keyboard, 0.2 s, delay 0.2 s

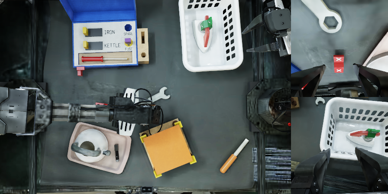R 304 668 198, -63 77 -14, -21 1 98, 50. L -116 800 -10, -47 88 5, -15 -2 -99, 54. Camera 857, -1 100 4, 100 1 0

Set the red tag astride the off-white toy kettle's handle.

L> a1
